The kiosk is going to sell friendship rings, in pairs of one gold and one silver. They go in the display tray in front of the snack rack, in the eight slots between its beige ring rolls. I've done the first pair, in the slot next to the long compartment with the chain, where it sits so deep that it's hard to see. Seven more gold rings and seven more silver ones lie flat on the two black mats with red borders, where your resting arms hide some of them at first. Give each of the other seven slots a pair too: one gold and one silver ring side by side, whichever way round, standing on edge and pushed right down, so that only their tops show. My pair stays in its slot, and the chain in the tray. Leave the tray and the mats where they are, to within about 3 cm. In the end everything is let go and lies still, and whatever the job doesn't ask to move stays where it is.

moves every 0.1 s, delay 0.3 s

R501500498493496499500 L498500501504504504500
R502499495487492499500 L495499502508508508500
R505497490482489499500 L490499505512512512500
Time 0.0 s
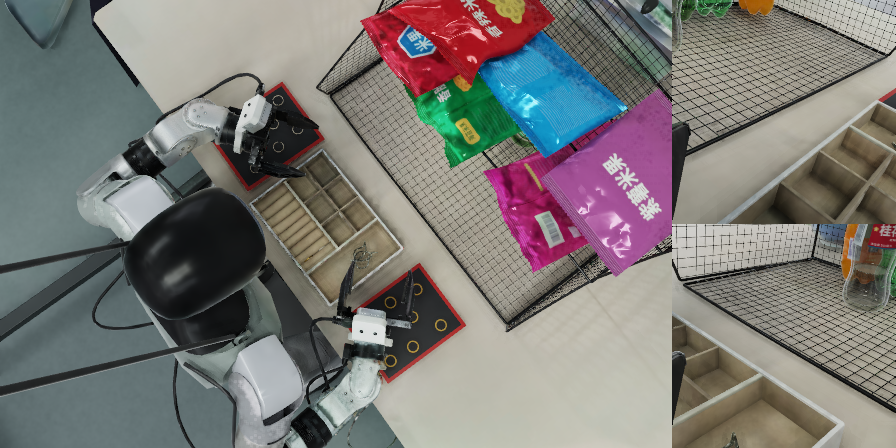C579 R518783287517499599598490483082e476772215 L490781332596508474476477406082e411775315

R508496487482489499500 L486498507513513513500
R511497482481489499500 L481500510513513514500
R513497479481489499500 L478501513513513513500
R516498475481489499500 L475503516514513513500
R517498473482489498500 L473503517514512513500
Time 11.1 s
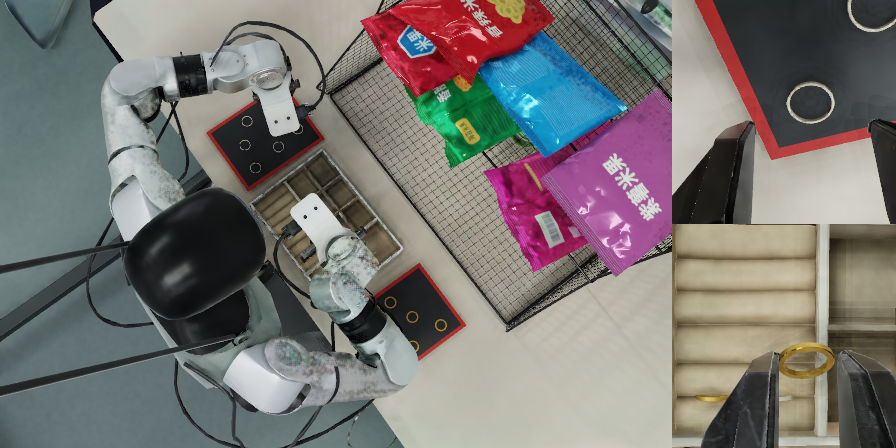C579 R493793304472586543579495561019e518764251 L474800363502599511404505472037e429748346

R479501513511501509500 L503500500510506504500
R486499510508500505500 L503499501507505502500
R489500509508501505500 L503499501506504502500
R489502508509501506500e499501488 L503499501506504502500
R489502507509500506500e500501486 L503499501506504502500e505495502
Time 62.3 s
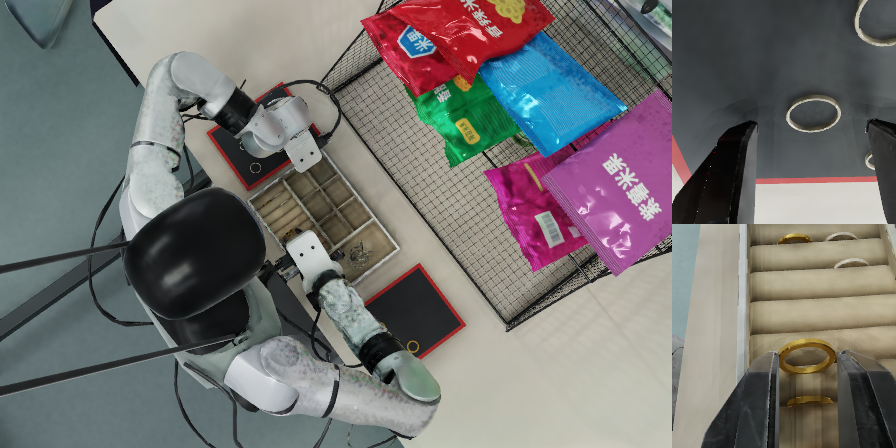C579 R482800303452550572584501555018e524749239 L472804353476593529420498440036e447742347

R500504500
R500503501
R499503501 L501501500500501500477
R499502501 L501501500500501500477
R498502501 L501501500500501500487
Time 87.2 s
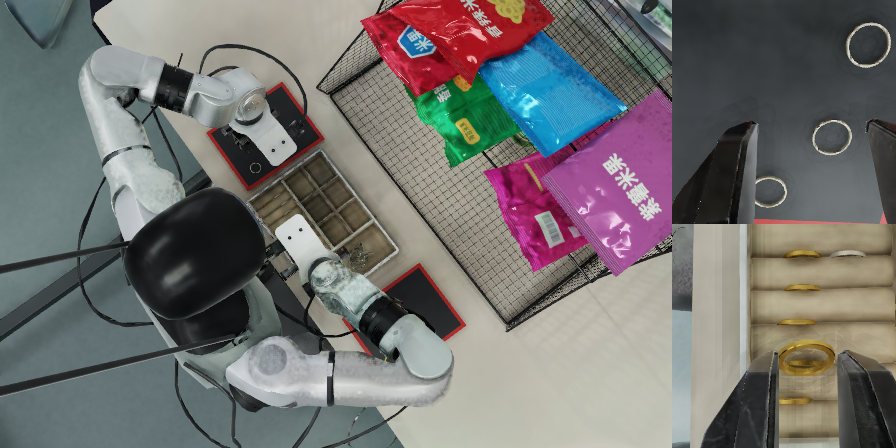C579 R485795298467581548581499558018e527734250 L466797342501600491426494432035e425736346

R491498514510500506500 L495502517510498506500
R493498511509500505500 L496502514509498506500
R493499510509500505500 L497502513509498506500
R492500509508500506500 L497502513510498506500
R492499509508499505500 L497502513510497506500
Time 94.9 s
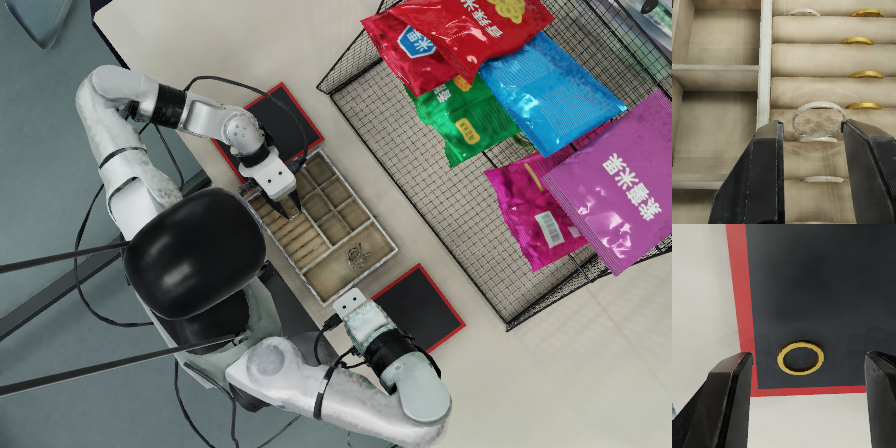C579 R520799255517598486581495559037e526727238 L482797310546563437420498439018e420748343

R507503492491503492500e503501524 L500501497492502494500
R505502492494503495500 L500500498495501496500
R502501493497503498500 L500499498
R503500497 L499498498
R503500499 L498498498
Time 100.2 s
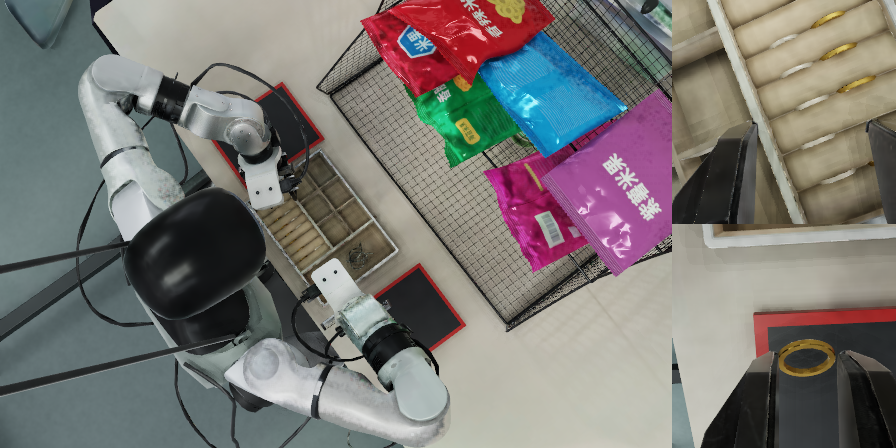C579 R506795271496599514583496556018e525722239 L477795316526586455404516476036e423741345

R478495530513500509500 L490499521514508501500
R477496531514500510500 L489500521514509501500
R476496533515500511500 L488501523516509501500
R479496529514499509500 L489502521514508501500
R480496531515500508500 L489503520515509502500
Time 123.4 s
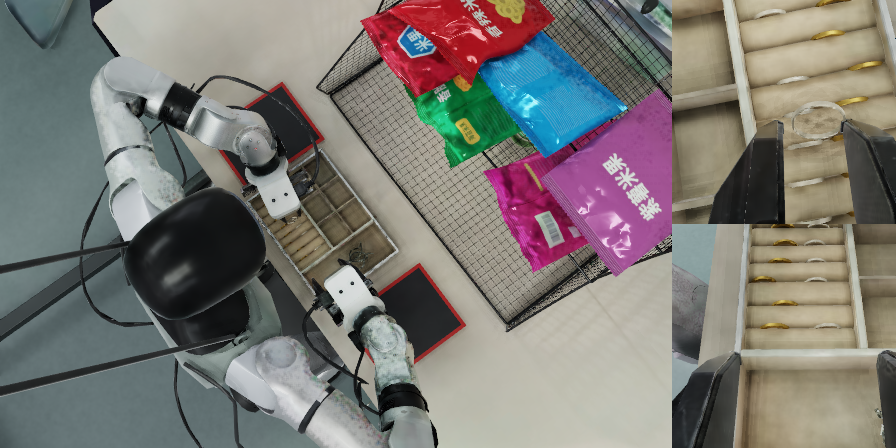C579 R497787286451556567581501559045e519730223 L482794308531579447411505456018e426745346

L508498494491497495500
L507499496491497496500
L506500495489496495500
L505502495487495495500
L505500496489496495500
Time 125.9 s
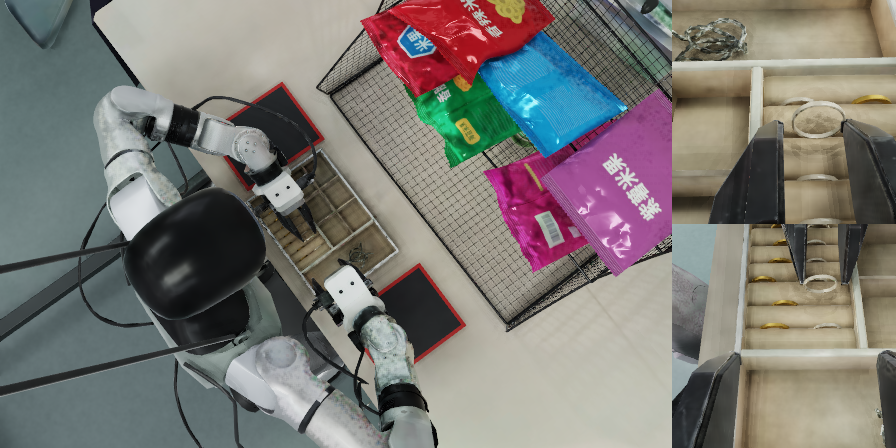C579 R497787286451556567581501559045e519730223 L488798301551546428419499442018e423759340

L500505498
L499505499
L499505499
L500503499
L501502499
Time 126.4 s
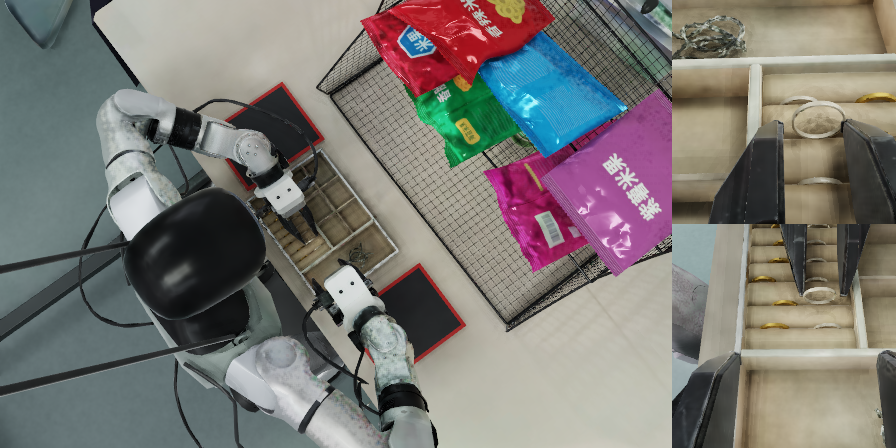C579 R497787286451556567581501559045e519730223 L489800300551545427418499442018e424760340

hold
L501500499
L501500498
L502500498
L501500498
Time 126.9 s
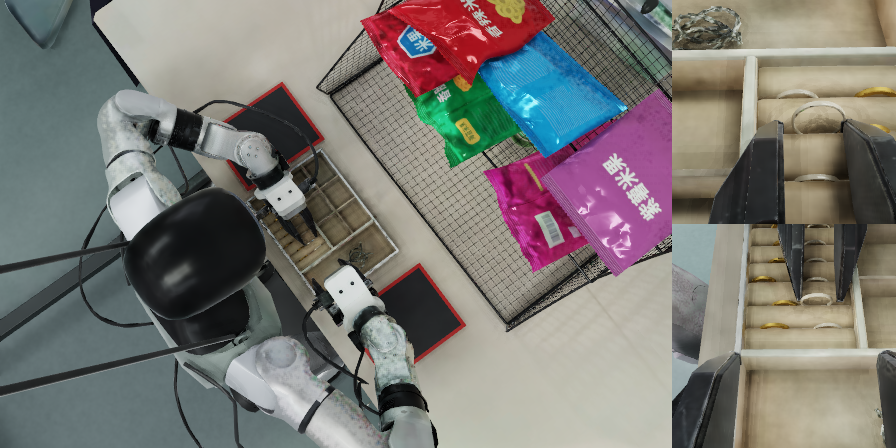C579 R497787286451556567581501559045e519730223 L489801300551547427418499442018e424761340

hold
hold
hold
L500500499500501500514
L500500499499501500505
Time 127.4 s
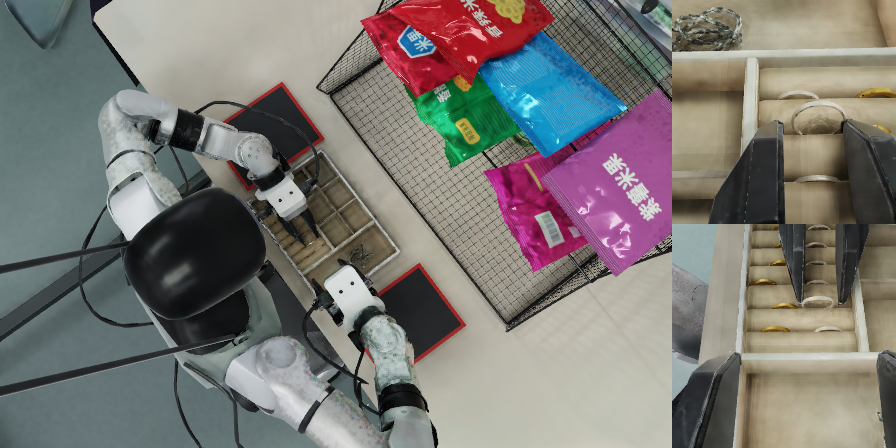C579 R497787286451556567581501559045e519730223 L489801300551547428418499442018e425761340

hold
L500501502
L500501502
hold
hold
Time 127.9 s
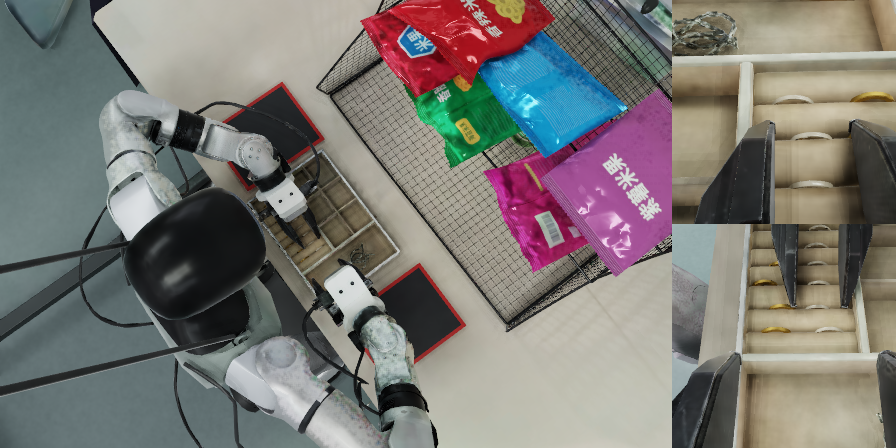C579 R497787286451556567581501559045e519730223 L489800299550546427418499443024e425761340

L500497501504499503500
L500494501507498505500
L496489504506499504500
L492485507
L486482516500499500522
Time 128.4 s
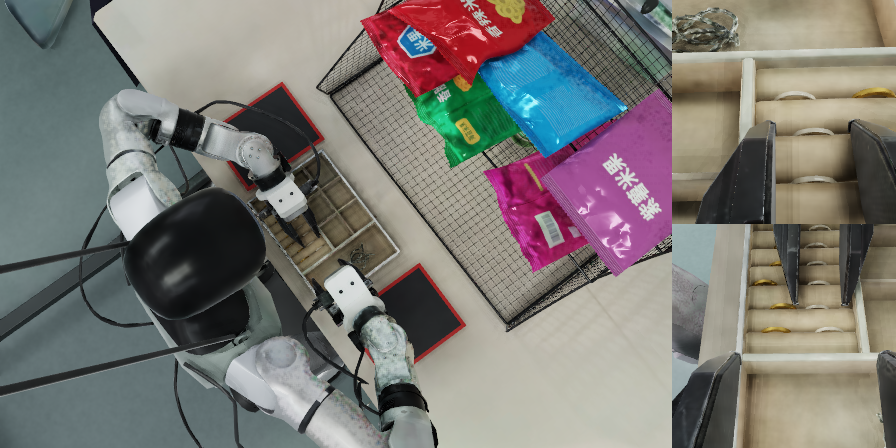C579 R497787286451556567581501559045e519730223 L489800300550547427418499443023e425761340

L480480522500500500521
L483482518499500499511
L484483519
L481485523499500499500
L478487529
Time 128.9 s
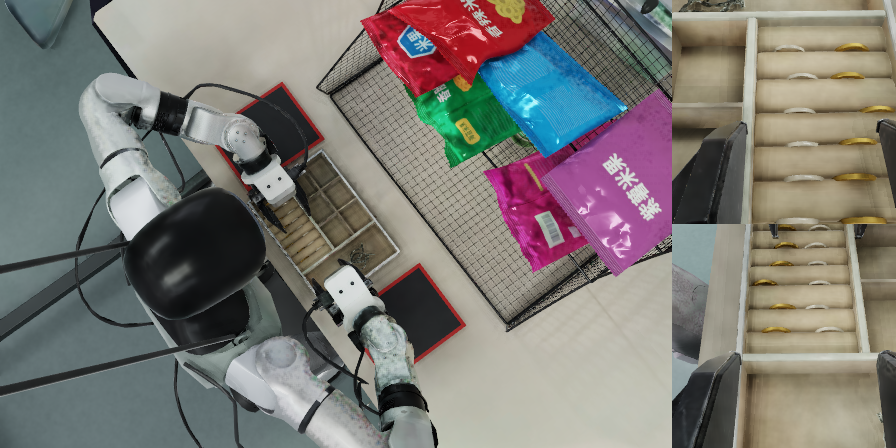C579 R497787286451556567581501559045e519730223 L483795307548556433419499441043e420750342

L487490518
L490491516
L489492517
L487493519501499500500
L490494516
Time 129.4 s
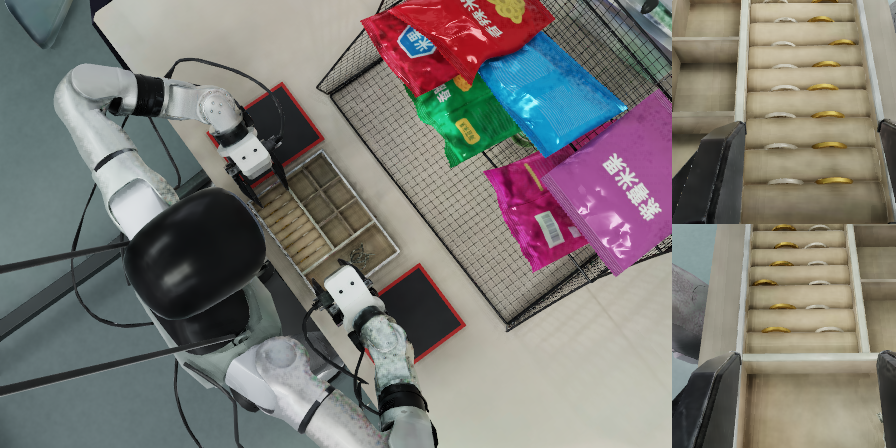C579 R497787286451556567581501559045e519730223 L474791316548556432419499442044e415741341

L492495513
L495496509
L496496509
L496496509
L495496509
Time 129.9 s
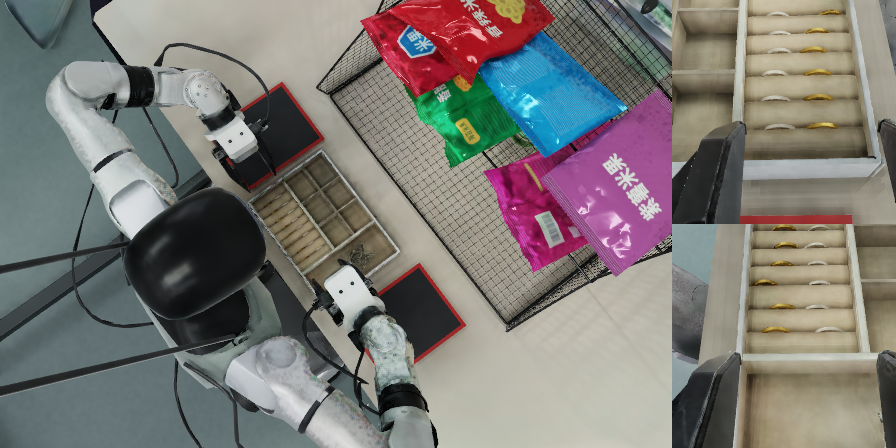C579 R497787286451556567581501559045e519730223 L470789322548556432419499442044e413737341

L495497509
L495497509
L496497508
L498497506
L499498504
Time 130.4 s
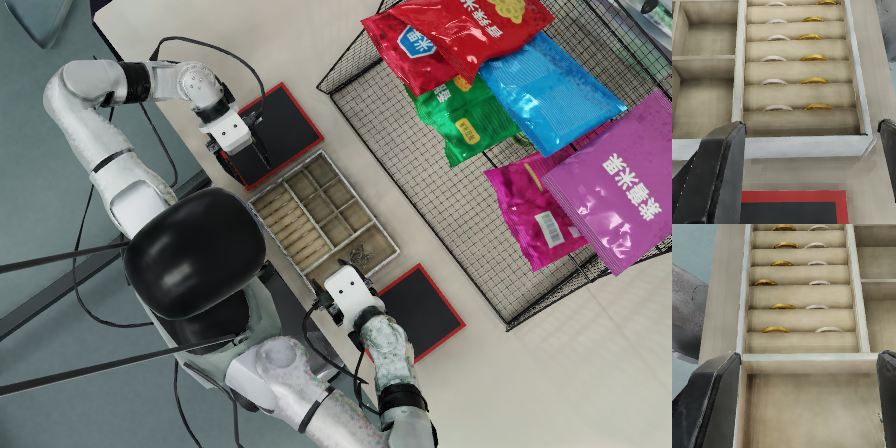C579 R497787286451556567581501559045e519730223 L468788324548556432419499442044e413736341

L500499503
L500499503
L500499503
L500499503
hold
hold
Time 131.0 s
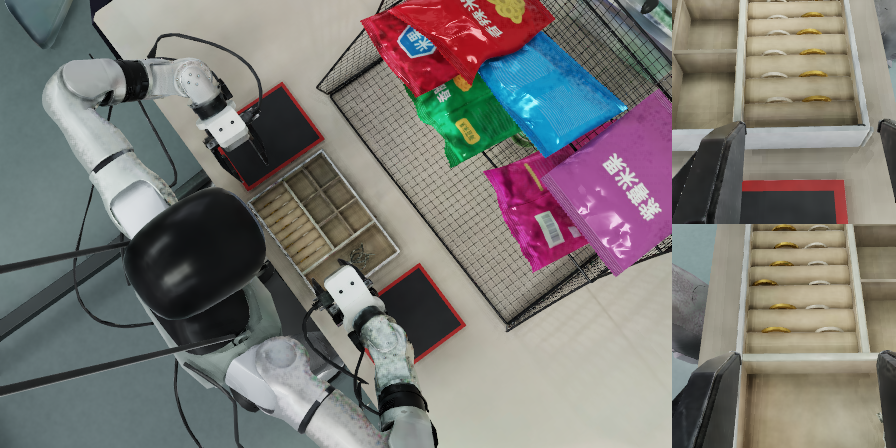C579 R497787286451556567581501559045e519730223 L467788326548556432419499442044e413736340

hold
hold
hold
hold
hold
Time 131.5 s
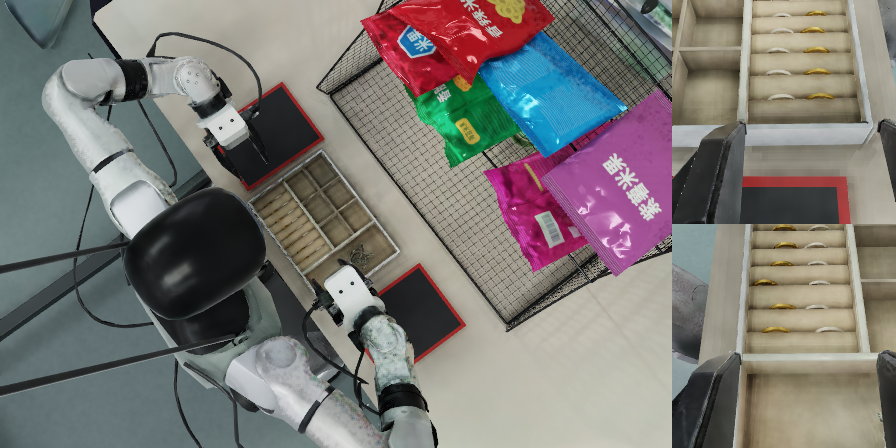C579 R497787286451556567581501559045e519730223 L467788326548556433419499441044e413736340

hold
hold
hold
hold
hold
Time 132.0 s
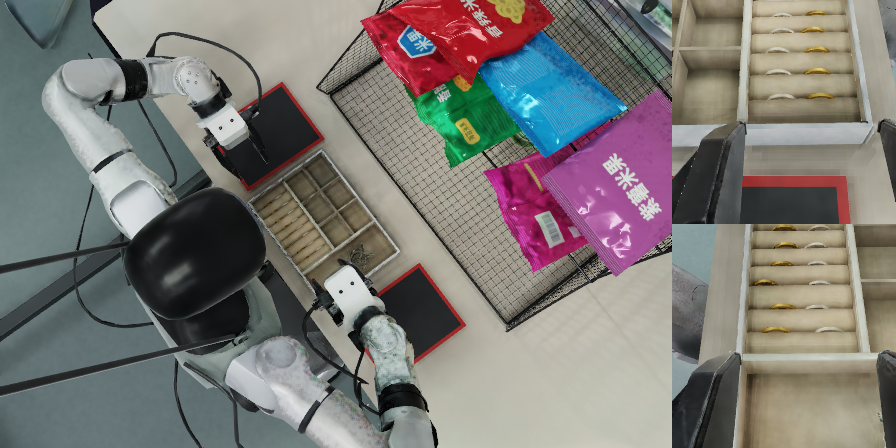C579 R497787286451556567581501559045e519730223 L467788326548556433419499441044e413736340

hold
hold
hold
hold
hold
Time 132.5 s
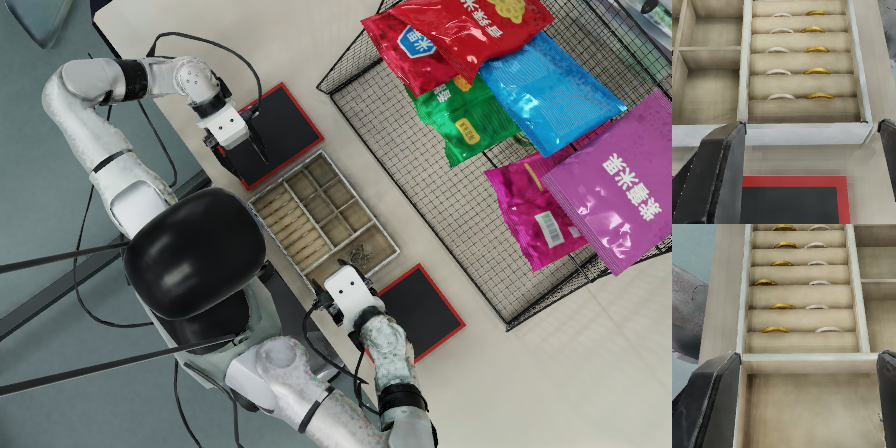C579 R497787286451556567581501559045e519730223 L467788326548556433419499441044e413736340

done
